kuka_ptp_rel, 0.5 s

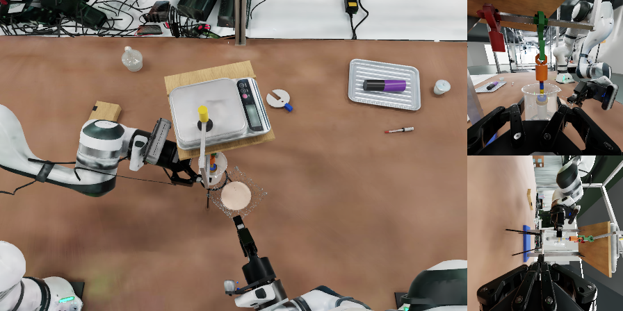R joints 104 33 -10 -134 -106 97 79, 218 2 131, 92 40 2, -2 0 100, 2. L joints 47 68 -78 -140 -55 159 143, 345 72 197, -22 -97 -13, -97 22 0, 69. Camera 3 0 1023, 42 2 -91, 3 -100 -1

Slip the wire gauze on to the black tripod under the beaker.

R: PTP_REL {A1 0.26, A2 -0.92, A3 -0.01, A4 -0.83, A5 0.25, A6 0.92, A7 -0.72}
R: GRIP(0.3)
L: PTP_REL {A1 -0.05, A2 0.03, A3 0.03, A4 0.01, A5 -0.04, A6 0.05, A7 0.07}
L: GRIP(27.2)
